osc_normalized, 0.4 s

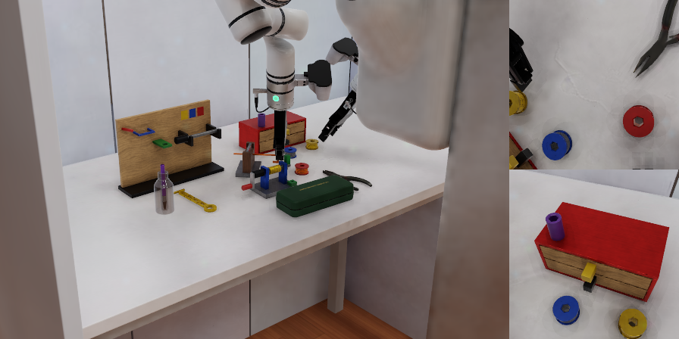R 428 -218 49, 50 18 -85, 35 -94 0, 43. L 397 -36 45, 24 -21 -95, -67 67 -31, 4. Camera -631 852 578, 72 -57 -39, -62 -78 0

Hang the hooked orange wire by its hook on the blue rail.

[0.000, 0.000, 0.000, 0.000, 0.000, 0.000, -0.30, -0.202, -0.191, 0.036, -0.011, -0.006, 0.030, 1.00]
